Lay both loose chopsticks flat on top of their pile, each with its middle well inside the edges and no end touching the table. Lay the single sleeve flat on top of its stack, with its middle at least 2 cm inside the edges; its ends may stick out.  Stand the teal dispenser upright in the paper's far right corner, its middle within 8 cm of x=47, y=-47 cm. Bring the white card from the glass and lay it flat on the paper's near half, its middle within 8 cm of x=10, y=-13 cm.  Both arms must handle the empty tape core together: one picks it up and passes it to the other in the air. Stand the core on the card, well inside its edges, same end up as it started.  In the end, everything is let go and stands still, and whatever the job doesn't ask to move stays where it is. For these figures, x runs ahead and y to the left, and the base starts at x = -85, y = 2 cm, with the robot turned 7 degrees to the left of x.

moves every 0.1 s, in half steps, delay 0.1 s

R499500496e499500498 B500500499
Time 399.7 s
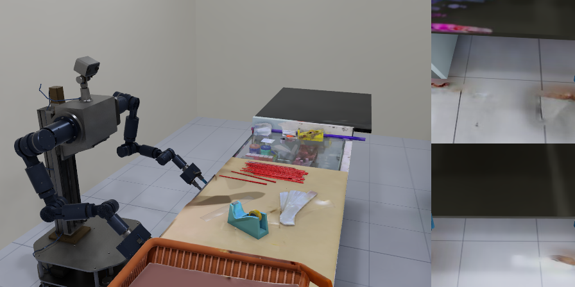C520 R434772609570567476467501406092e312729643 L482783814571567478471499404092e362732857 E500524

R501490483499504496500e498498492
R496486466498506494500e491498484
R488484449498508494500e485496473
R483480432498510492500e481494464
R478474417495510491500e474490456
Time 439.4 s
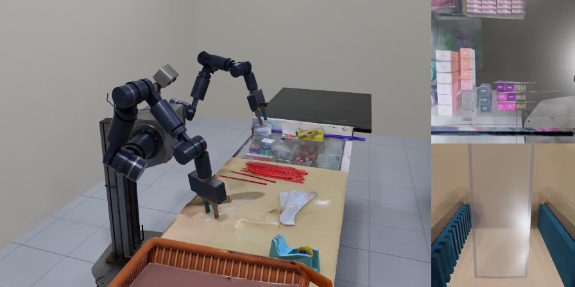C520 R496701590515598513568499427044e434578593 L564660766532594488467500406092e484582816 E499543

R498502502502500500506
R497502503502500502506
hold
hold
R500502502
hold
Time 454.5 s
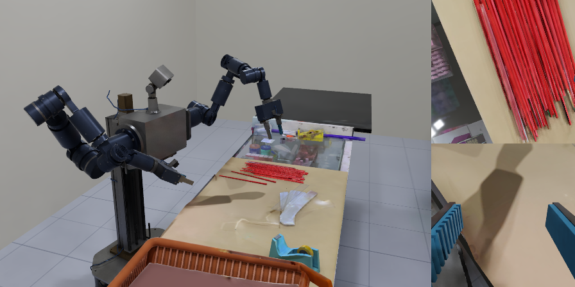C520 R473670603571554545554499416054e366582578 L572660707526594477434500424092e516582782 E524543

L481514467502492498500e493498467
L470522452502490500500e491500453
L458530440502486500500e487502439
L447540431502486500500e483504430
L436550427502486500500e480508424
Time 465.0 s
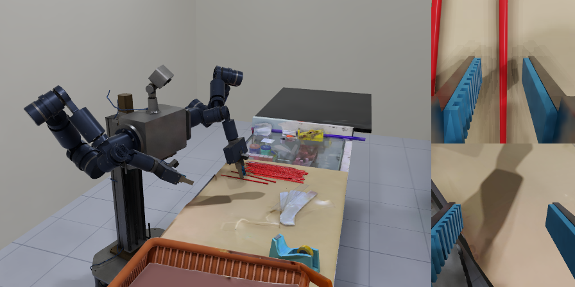C520 R473670603571554545554499416054e366582578 L531699673527595488459500409026e504590742 E524543

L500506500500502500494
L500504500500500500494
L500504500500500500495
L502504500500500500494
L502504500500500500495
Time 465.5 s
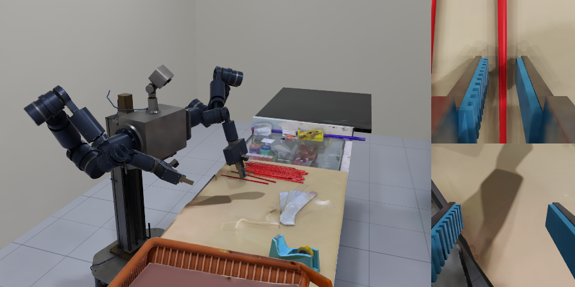C520 R473670603571554545554499416054e366582578 L531700673527595488458500409016e504591742 E524543

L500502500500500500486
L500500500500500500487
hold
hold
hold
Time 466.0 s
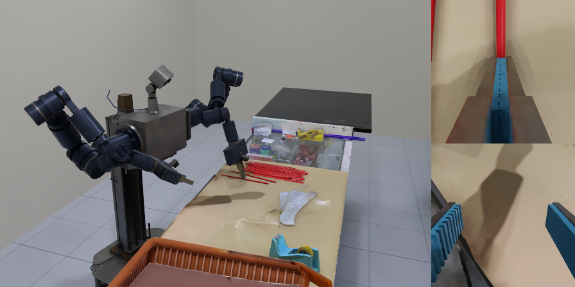C520 R473670603571554545554499416054e366582578 L532700673527595487458500409000e505591742 E524543

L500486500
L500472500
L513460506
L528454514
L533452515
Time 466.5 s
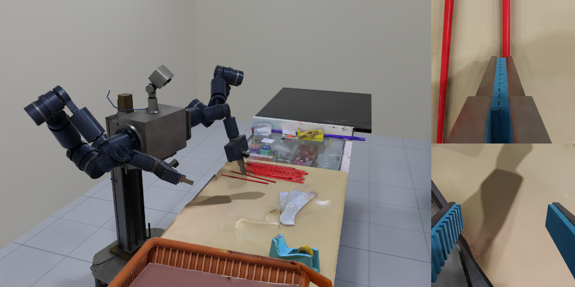C520 R473670603571554545554499416054e366582578 L533695674527596488458500409000e506589744 E524543

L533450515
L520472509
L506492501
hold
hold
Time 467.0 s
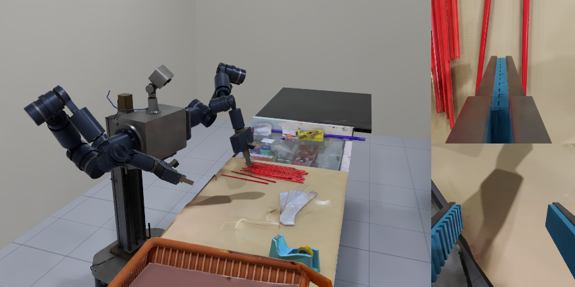C520 R473670603571554545554499416054e366582578 L539687676527595488458500409000e508588749 E524543

L491510497500500500525
L487520494500500500525
L485522494500500500513
L487520494
L489516496
L489516496
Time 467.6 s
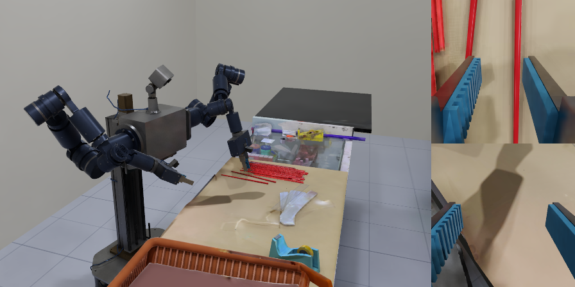C520 R473670603571554545554499416054e366582578 L536691675527595487458500409026e507588747 E524543

L489516496
L491514495
L491512497
L491510497
L493510497
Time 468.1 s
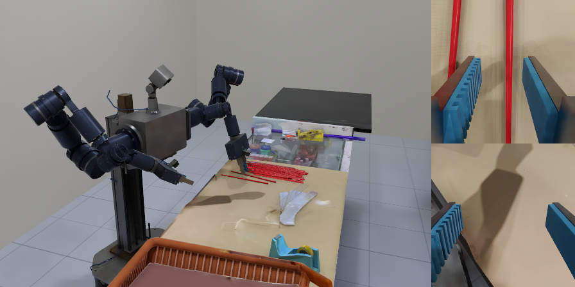C520 R473670603571554545554499416054e366582578 L533694674527595488458500409026e506589745 E524543

L495510497
L495508497
L496506499
L496506499
L498506498
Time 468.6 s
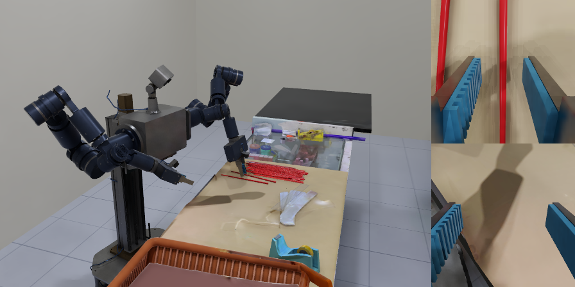C520 R473670603571554545554499416054e366582578 L532696673527595488458500409026e505589743 E524543

L500506500
L500506500
L500506500
L500506500
L500506500
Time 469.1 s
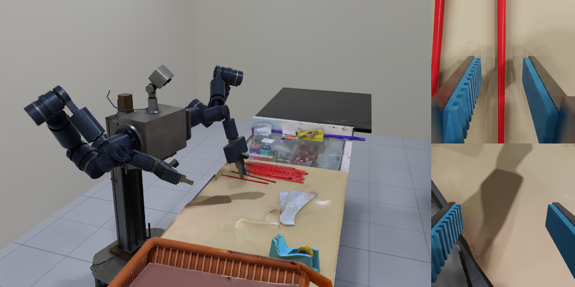C520 R473670603571554545554499416054e366582578 L531698673527595487458500409026e505590743 E524543

L500506500
L500506500
L500504500
L500504500
L500506500
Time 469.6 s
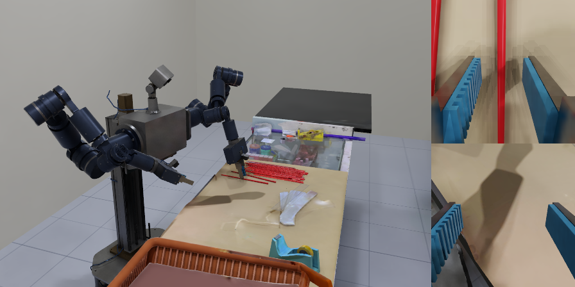C520 R473670603571554545554499416054e366582578 L531699673527595487458500409026e504590742 E524543

L500506500
L500504500
L500504500
hold
hold
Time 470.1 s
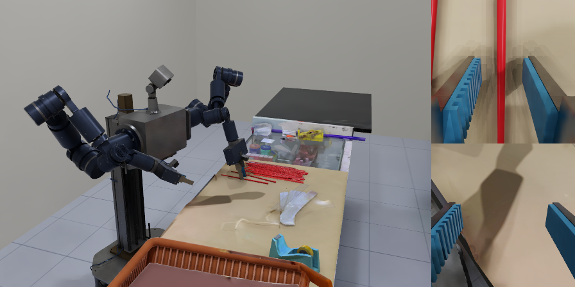C520 R473670603571554545554499416054e366582578 L531700673527595487458500409026e504590742 E524543

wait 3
L500504500
L500504500
hold
L500502500
L500504500
hold
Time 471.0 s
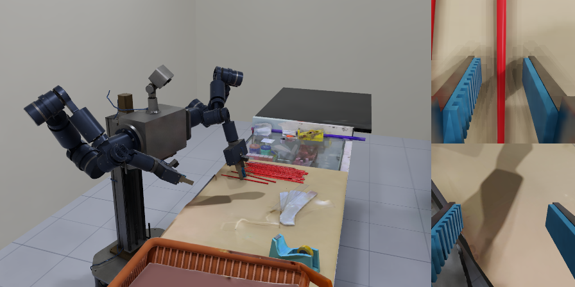C520 R473670603571554545554499416054e366582578 L531701673527595487458500409026e504591741 E524543

L500504500
hold
L500504500
hold
L500500500
hold
L500500500
L498498502
hold
L500500500500500500487
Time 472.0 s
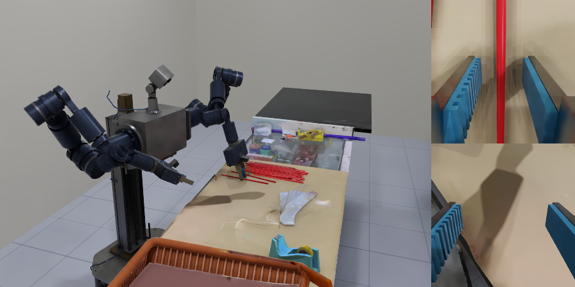C520 R473670603571554545554499416054e366582578 L531701673527595487458500409026e504591741 E524543

L502500498500500500487
L500500500500500500483
L500500500500500500486
hold
hold
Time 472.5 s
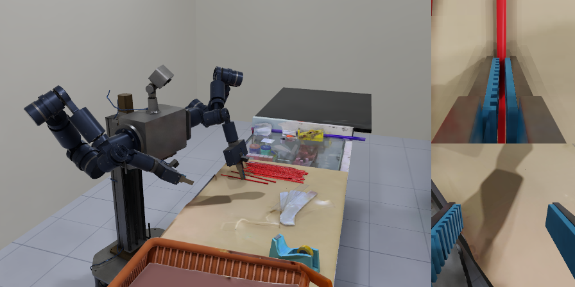C520 R473670603571554545554499416054e366582578 L531701673527595487458500409004e504591742 E524543

hold
L500488500
L500474500
L513460506
L528452512
L535450515
L535452515
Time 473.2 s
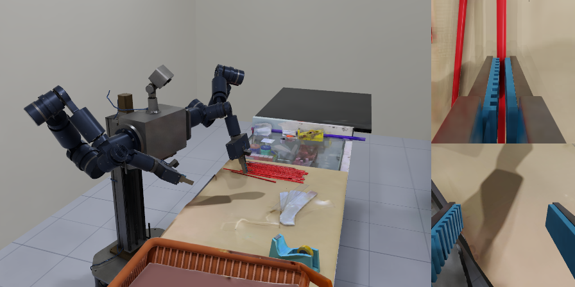C520 R473670603571554545554499416054e366582578 L535693675527596488458500409004e506589746 E524543

L520472509
L505494503
L500500500
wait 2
L538500510e518504511
L622504542498500498497e565514541
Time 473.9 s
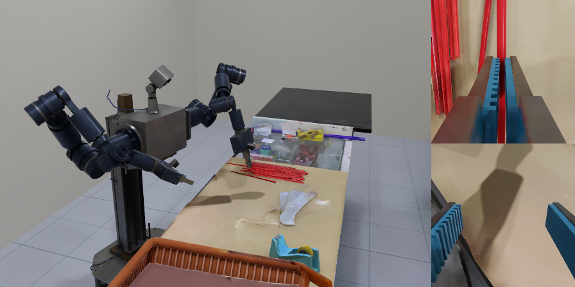C520 R473670603571554545554499416054e366582578 L540687677527595488458500409004e510588751 E524543

L678520578e597524564
L641528578500498502497e579526555
L559518540e534514523
L511504508
hold
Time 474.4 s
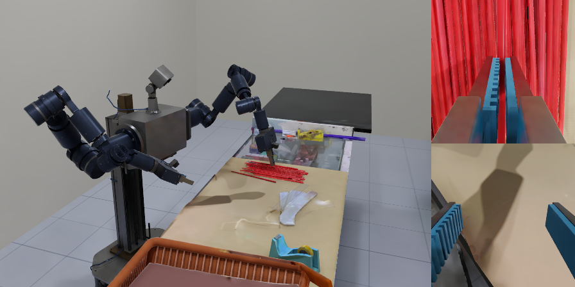C520 R473670603571554545554499416054e366582578 L568691691527596488459500409004e524592760 E524543

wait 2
L500512500
L500524498
L500518500
L500516500
L500518500
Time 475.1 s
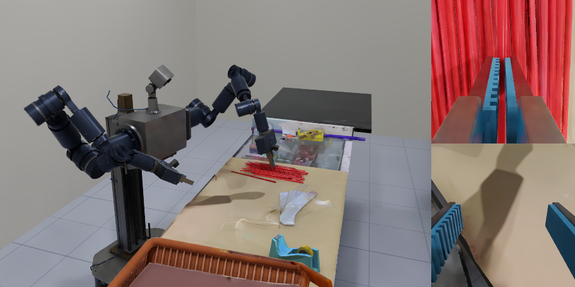C520 R473670603571554545554499416054e366582578 L568694691527595487458500409004e525592759 E524543

L500514500
L500508500
L500504500500500500514
L500502500500500500513
hold
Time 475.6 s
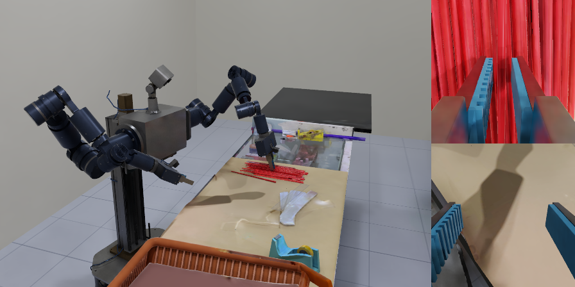C520 R473670603571554545554499416054e366582578 L568697691527595487458500409015e525593759 E524543

hold
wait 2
L500486500
L500472500
L482454491500500500505
L463440481500500500506
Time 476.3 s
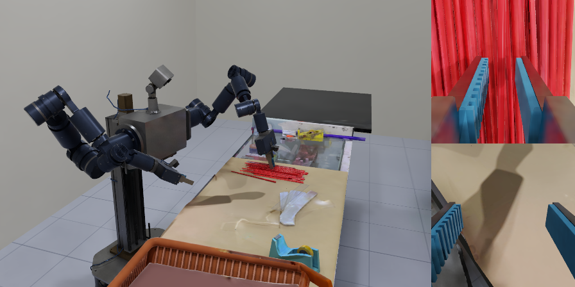C520 R473670603571554545554499416054e366582578 L567693690527596488459500409019e524592759 E524543

L474462488
L493490497
hold
hold
L468508489500506500500e489496494
L398526469500514498500e463484481
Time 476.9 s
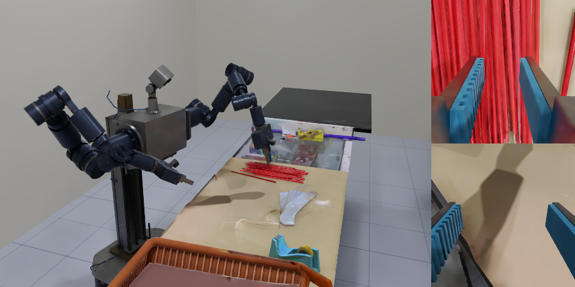C520 R473670603571554545554499416054e366582578 L562687688527595487458500409022e520590759 E524543

L351542466500520498500e443478472
L378540484502518500500e452484479
L447518498502508500500e478494491
L490502500
hold
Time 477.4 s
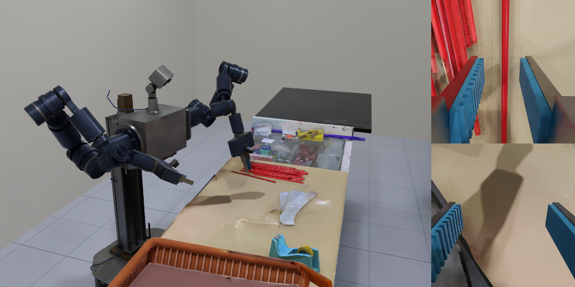C520 R473670603571554545554499416054e366582578 L538694684526596486448501415022e512587755 E524543

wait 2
L500512498
L497524496
L500518498
L500516500
L500520500
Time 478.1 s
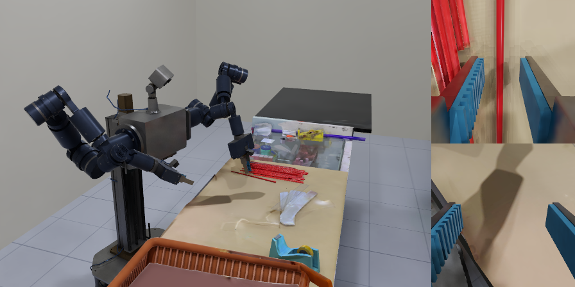C520 R473670603571554545554499416054e366582578 L538697683526595485448501415022e512587753 E524543

L500518500
L500512500
L500506500
L500504500
L500504500500500500494
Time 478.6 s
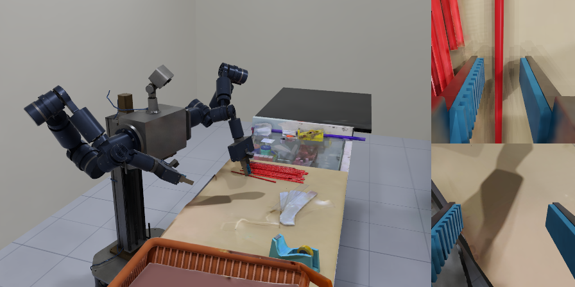C520 R473670603571554545554499416054e366582578 L538700683526595485448501415022e512588751 E524543

L500504502500500500494
L500504502500500500493
L500504500500500500495
L500502500500500500486
L500500500500500500487
